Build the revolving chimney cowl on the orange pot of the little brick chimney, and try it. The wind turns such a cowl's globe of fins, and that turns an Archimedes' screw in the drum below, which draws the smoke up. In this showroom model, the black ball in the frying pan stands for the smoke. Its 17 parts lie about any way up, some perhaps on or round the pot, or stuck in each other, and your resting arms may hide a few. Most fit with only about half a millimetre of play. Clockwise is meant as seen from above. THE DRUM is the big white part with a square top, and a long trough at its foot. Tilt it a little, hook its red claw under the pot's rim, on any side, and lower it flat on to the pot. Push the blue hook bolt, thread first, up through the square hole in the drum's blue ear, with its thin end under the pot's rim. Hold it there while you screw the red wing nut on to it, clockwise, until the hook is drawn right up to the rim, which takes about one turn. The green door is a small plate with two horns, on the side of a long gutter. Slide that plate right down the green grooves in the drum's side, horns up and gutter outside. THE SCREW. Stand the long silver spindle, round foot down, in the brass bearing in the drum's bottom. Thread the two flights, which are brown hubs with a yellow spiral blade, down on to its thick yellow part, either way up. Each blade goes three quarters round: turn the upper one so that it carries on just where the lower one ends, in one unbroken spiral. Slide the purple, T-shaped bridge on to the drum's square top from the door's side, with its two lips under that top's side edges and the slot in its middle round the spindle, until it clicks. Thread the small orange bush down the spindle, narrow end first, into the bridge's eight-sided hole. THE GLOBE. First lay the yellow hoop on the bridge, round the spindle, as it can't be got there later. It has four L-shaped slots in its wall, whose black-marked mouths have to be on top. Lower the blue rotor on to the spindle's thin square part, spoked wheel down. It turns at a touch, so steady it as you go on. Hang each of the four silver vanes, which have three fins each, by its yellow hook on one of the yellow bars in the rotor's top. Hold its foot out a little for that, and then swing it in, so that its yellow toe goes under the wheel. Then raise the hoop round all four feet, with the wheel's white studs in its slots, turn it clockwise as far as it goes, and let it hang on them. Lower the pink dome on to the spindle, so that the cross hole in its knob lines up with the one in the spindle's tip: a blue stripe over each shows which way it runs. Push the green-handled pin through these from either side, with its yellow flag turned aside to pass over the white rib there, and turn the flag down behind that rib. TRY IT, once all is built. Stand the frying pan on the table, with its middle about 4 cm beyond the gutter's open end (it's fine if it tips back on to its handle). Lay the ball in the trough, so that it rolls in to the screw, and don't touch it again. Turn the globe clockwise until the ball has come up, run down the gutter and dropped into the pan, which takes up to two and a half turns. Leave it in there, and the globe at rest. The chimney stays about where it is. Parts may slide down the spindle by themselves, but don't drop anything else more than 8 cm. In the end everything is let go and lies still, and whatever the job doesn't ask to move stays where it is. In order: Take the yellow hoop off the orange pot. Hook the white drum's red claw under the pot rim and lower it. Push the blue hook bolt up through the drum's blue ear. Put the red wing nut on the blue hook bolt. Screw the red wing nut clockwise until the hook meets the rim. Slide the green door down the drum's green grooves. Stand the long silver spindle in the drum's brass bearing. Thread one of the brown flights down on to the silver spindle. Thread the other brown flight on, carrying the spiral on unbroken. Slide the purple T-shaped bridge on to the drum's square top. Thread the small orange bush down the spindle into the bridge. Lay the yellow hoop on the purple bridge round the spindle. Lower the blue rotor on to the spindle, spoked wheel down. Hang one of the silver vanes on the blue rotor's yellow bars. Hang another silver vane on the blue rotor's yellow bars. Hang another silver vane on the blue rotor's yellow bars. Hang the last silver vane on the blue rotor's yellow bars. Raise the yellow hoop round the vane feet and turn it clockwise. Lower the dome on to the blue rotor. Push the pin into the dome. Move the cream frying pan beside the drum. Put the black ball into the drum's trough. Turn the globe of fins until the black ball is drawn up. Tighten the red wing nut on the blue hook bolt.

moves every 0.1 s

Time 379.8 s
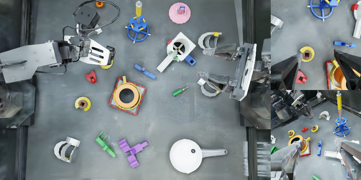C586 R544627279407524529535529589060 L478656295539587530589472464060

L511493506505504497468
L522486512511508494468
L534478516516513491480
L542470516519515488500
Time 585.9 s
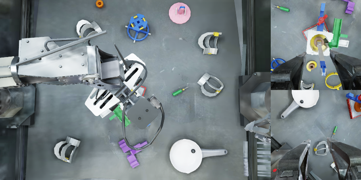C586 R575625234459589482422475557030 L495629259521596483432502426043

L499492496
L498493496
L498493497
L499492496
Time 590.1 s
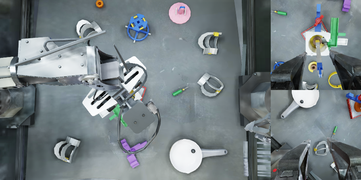C586 R575625234459589482422475557030 L495629258520596481426502433042

L499497499
L500497500
L499496500
L500496499
L500497500
L500496499
L501496499
L500496499
L500496500
L501496499
L500496499
L500496499
L501496499
L500496499
L500496499
L500497499
L500496499
L500496499
L501496499
L501496499
L501496499
L500497500
L501496499
L501496500
L500496499
L501496499
L500496500
L500496499
L500496499
L502495497
L503495496
L503495497
L503495497
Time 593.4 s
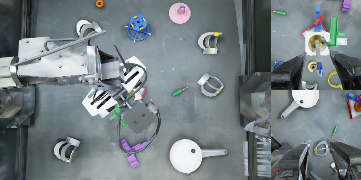C586 R575625234459589482422475557030 L495629258519596481426502433043

L503496498500500498460
L502496498500500499460
L502497498500500499471
L502496498500500499490
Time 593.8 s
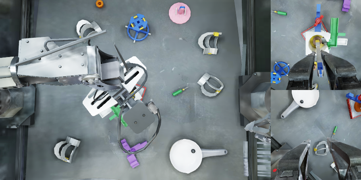C586 R575625234459589482422475557030 L495629258520596481426502433008

L502496498500500499493
L501497498500499499493
L501497498500500499493
L500497497
L500497496
L499497496
L499497496
L499497496500500499537
L499497497500500499537
L499497496500500499528
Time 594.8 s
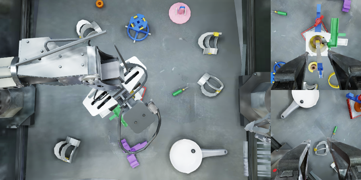C586 R575625234459589482422475557030 L495629258520596481426502432038

L499496496500500499509
L499496496
L499496496
L498496496
L499496496
L499496496
L499496496
L499496496
L499496497
L499496496
L499496495
L499496496
L499496496
L499496496
L499495496
L499496497
L500496496
L500495496
L499496496
L499496496
L499496496
L499496496
L500495496
L499496496
L500495497
L500495496
L500496497
L499496497
L499496497
L499496498
L501495500
L502495501
L501496501
L502496501
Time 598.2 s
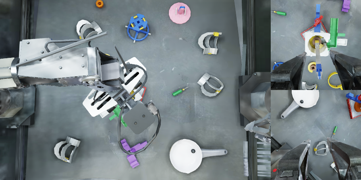C586 R575625234459589482422475557030 L495629258520596481426502433043

L502496500500501499460
L502496500500501499460
L502496500500501499471
L503496500500500499490
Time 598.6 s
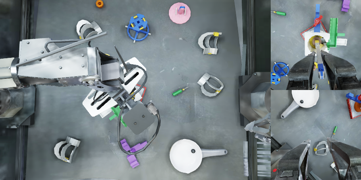C586 R575625234459589482422475557030 L495629258519596481426502433008

L502496501500500499494
L503496500500500499493
L503496501500500499493
L501496502
L500497504
L500497503
L500497503
L500497503500500499537
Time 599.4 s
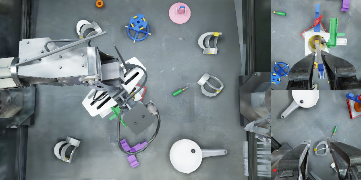C586 R575625234459589482422475557030 L495629258519596481425502433011

L500497503500500499537
L500497503500500498528
L500497502501499499509
L500497502
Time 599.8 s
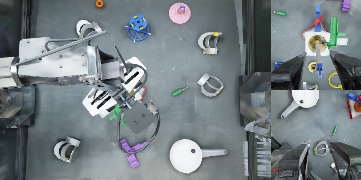C586 R575625234459589482422475557030 L495629258520596481425502433043

L500497502
L500496501
L500496501
L500496501
L500496501
L500496501
L500496501
L500496501
L500496501
L500496501
L500496501
L500496501
L500496500
L500496501
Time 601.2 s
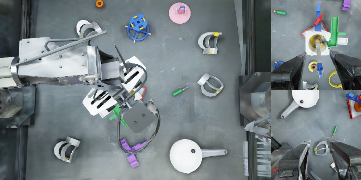C586 R575625234459589482422475557030 L495629258519596481426502433043

L500496500
L500497500
L500497500
L500496501
L500496500
L500496501
L500496501
L500496500
L500496500
L500496500
L500497500
L500497501
L500497500
L500496500
R489500486494499502520 L499487503
R478500472488498504520 L497477504
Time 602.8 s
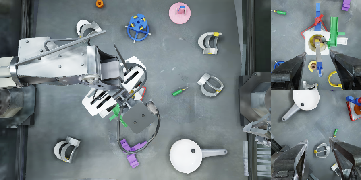C586 R573624231457588478422477558043 L494628258519596481426502433043

R467500461483500506511 L495469507500499498500
R461501458480502507500 L494465510501497497500
R454500458477505509500 L490463514501494496500
R449498459475508510500 L486460515502493494500
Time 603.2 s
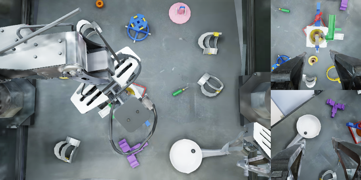C586 R561624218450577461424483563049 L492619261521596482427503431043

R443497469475513512500 L479459521502488492500
R440496477475517512500 L473460526503484491500
R438498494478522512500 L463464526503481490500
R439500506480525512500 L458470524503480489500
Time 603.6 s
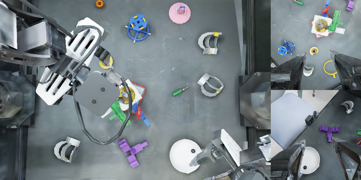C586 R537623209430553453442495581049 L481603269535593491444514418043

R443504521484528512500 L452482515503482490500
R447507533486531511500 L449494507502484492500
R455511545490532510500 L448510496502489496500
R461513552493533509500 L448522490501492498500
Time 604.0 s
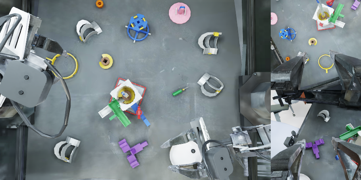C586 R519627220411537475474503597049 L462600270545589501462521410043

R472516560497533508500 L450533486501495500500
R479517563500533507500 L454539484
R486517561502530506500 L460542486
R491516558504527505500 L464542488501499502500
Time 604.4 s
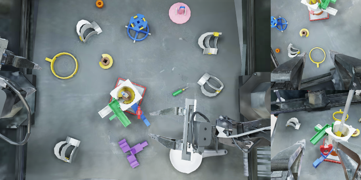C586 R511634240405530510512503599049 L445611265547588504466522409043

R492511547505521504500 L470540491500499503500
R491507538504516503500 L476537492501500503500
R489503527502510503500 L481533495500500503500
R486500519501506503500 L484529495500500503500
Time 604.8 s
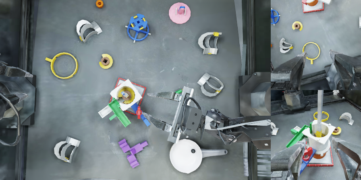C586 R508639252409529529530499596049 L435621263547588504467522408043

R489495510501503503500 L492520498500500503500
R494493504 L498513499500501503500
R497490500 L501508500500501503500
R498490500 L502508500501500503500
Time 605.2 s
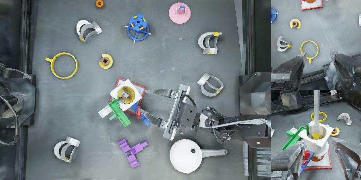C586 R506640254409528531531499595049 L433623262548588505467523408043

R498490500 L503507500500500503500
R498490500 L503507500500501503500
R498490499 L503507501500501504500
R498490500 L503507501500501503500
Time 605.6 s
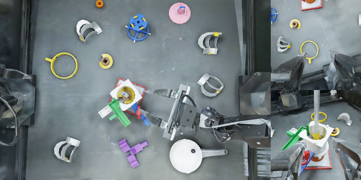C586 R506640254409528531531499595049 L433623262548588505467523408043

R498490500 L502507501500500504500
R498491500 L503507501500500503500
R498490500 L502507501500500504500
R498490500 L502507501500500504500
R498490500 L503507501500500504500
R498490500 L503507501500500504500
R498490500 L503506501500500503500
R499491500 L503507501500500503500
R498489500 L503506501500500503500
R498490500 L503507501500500504500
R498489500 L503508501500500504500
R498490500 L502507501500500504500
R499491500 L503507501500500503500
R498489500 L503507501500500504500
R499491500 L503508501500500504500
R498490500 L503507501500500503500
R498490500 L502507501500500504500
R498484486498492501500 L510508505498493504507
R497477471496484500500 L517508510496487505507
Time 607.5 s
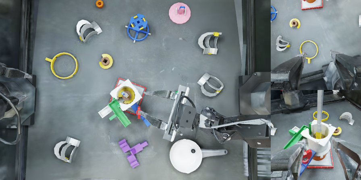C586 R506641253409529528529499596049 L434623262547588505469522407046

R501469457495477499500 L524511513495481506500
R506465452496474499500 L527512516494478506500
R516464448498471497500 L530515518494475505500
R524465447501469495500 L532517520494473505500
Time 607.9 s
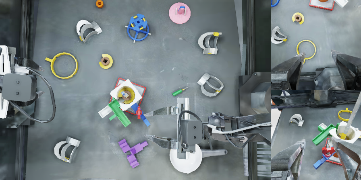C586 R508634237407536499500503600049 L441627266541591509494512401049

R536466451504468493500 L533521521494472505500
R545469457507468492500 L534523522495472505500
R555475469511470490500 L533527523495471505500
R561479479514472489500 L533529523496471504500
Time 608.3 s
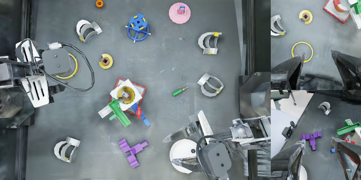C586 R522627221419549468463499593049 L452634272532594514529504404049

R564485497519477488500 L532532523496471504500
R566490509521480488500 L531534524496472504500
R564494521522485488500 L529537524497472503500
R561496528521489488500 L527540524498473503500
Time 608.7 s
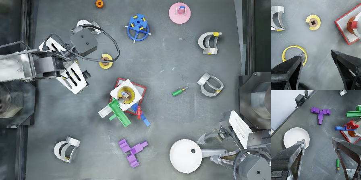C586 R548625224441573465437486577049 L463646280521596519566500425049

R554496533520494489500 L524542522499476502500
R548495534518496491500 L520541521499478502500
R541496532515498492500 L516537518500484502500
R535496529513500494500 L511535516500489502500
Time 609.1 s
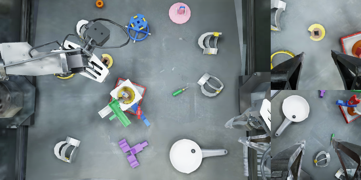C586 R565625235452585479432479570049 L470659285515597521583500444049

R528495525511501495500 L507530512500494501500
R523495522509501496500 L503527510500496501500
R514495513505501498500 L500519507
R506495505 L498513504
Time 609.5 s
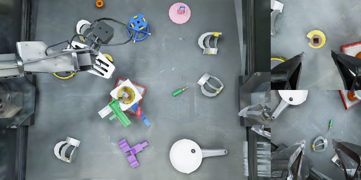C586 R572625241457589488431476569049 L472665288515596522586498448049

R501496502 L496509502
R500496500 L495508502500500503500
R499496500 L495507503501500503500
R499495499 L495507503501500503500
R499496499 L496507502
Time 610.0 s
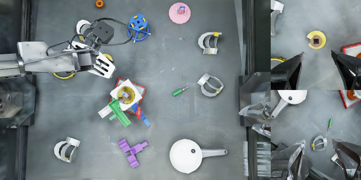C586 R572625242457589489432476569049 L472666288515596522586498449049

R499496499 L496507502
R500497499 L496507502
R499496500 L496507501
R500496500 L496507501
R500496500 L495507501
R499496499 L496506502
R499496499 L496506501
R499497499 L495507501
R500496500 L496507501
R499497500 L496507501
R499497500 L496506501
R500497499 L496506501
R499495499 L496507501
R499496499 L496506501
R499496500 L496507501
R499496499 L496507501
R500497499 L496507501
R500497499 L496507501
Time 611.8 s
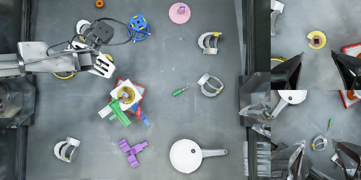C586 R572624242457589489432476569049 L472666288515596522586499449049

R499496499 L497513502
R499496499 L498519503
R499496499 L498523505
R499497500 L498524506
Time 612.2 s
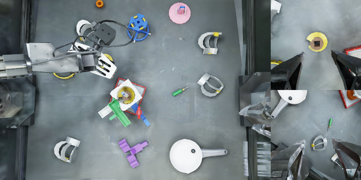C586 R572624242457589489432476569049 L473671289514596522586500448049

R499496500 L497517505
R499497500 L498515504
R500497500 L498516504
R500497499 L497516504
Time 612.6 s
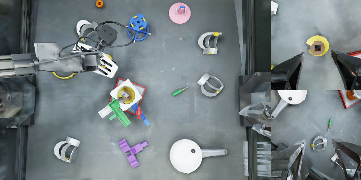C586 R572624242456589489432475569049 L473675290514596522586500448049

R500498499 L497511504
R499497500 L496511504
R500498500 L496512503
R500498500 L496513503
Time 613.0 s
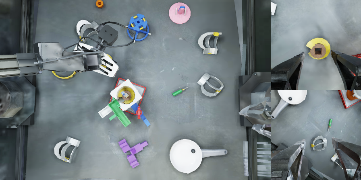C586 R572624242456589489432475569049 L473678291514596523586500448049

R500497499 L497513503
R500497500 L497511503500501502500
R500497500 L496509503
R500498500 L496506502
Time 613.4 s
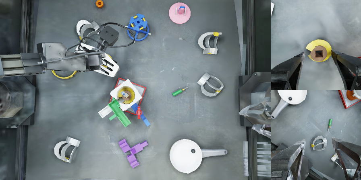C586 R572624242456589489432475569049 L473680291513597522586500448049

R500498500 L496504502500501501460
R500497500 L497503502500500501460
R499497500 L497504502500500501464
R500498500 L496504502500500501470
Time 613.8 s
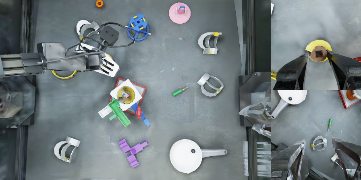C586 R572624242456589489432475569049 L474680291514597522586500448031

R499497499 L496504502500500502470
R500497500 L496504501500501502470
R500497500 L496504501
R500498500 L496504501
R500498500 L497503501
R500498500 L496504501
R500498500 L497504502
R500498500 L495504501
L497504501
R499497500 L497504502
R500498499 L496504501
R500498500 L496504502
L496504502
L497504501
L497504501
L497503501
L497503501
L496504502
L497504501
L497503502
L496504501
L497503501
L497504501
L497504501
L497503501
L497503501
L497503501
L501489502
L507474502501501500490
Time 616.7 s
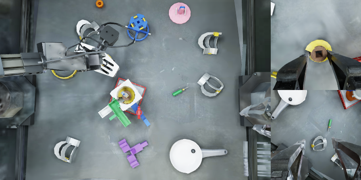C586 R572624242456589488432475569049 L473679291512597522585502448031

L515458503
L520448504502501498490
L525438503502501498490
L528433501503501498490
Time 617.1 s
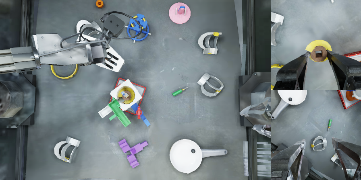C586 R572624242456589488432475569049 L479663293511597523586503448031

L528426496503502498490
L526422494502502498490
L521420490501502498490
L518419486501503497490
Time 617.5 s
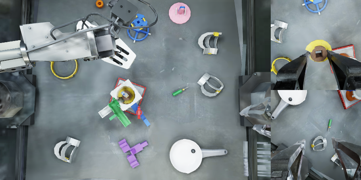C586 R572624242456589488432475569049 L486639292511596525585504447031

L515423478501504498490
L514427471500505498490
L515435461499505498490
L515445454499506498490
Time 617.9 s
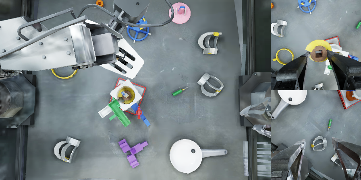C586 R572624242456589488432475569049 L491615282513596523583502444031

L513456449499506499490
L512463447499506499490
L508475453499505499490
L505483460499505499490
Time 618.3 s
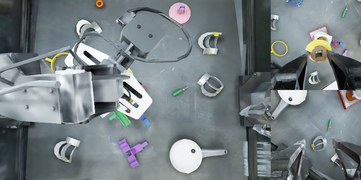C586 R572624242456589488432475569049 L494604266515597521579501438031

L503493474499503499490
L501499481
L501501490
L501500494
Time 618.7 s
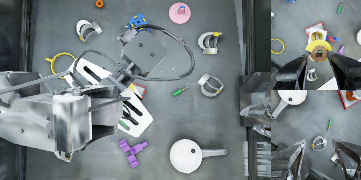C586 R572624242456589488432475569049 L494603259516597520577500437031

L500500497
L500500498
L500499497
L500499497
L500499497
L500500498
L500500498
L500499498
L500499498
L500499497
L500499498
L500499498
L500499498
L500499497
L500499498
L500499498
hold
L500499498
hold
L500499498
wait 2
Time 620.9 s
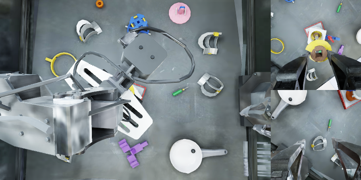C586 R572623242456589488432475569049 L494603259516597520577500436031

hold
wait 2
L500503499500498500490
L499507499500496499490
L499510498501495499490
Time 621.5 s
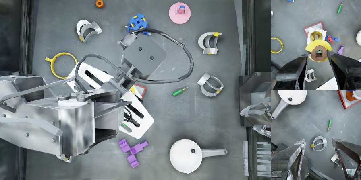C586 R572623242456589488432475569049 L495605258515597520579500439031

L499508498501495499490
L498508499500497499490
L499509500
L499509500
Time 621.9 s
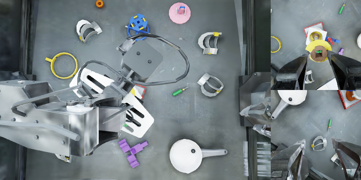C586 R572623242456589488432475569049 L495609258515597521581500442031

L498509501
L498516502500502500490
L498523503500505500490
L498527503500507500490
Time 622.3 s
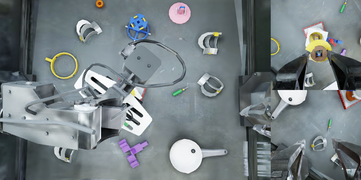C586 R572623242456589488432475569049 L495615258515596521580501440031

L498526502500507500490
L499517503499505499490
L498513503499504499490
L498512504500504499490
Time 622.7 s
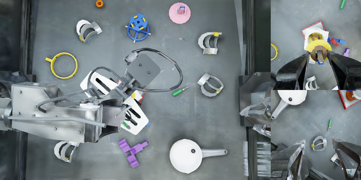C586 R572623242456589488432475569049 L495624257517597520575500434031

L498512505500503500490
L499510505500503500490
L499507505
L499506505
